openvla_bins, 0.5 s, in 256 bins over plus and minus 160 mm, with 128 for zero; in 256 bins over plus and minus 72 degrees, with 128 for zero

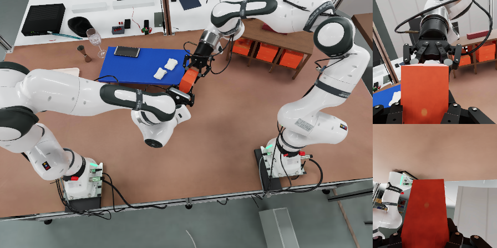R 17 -216 1014, -45 89 7, 89 45 1, 55. L -1 -177 993, 35 -71 61, 90 44 1, 50. Camera 1136, -2 -43 -90

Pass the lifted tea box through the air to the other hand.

128 128 128 128 128 128 44 128 127 128 128 128 128 223
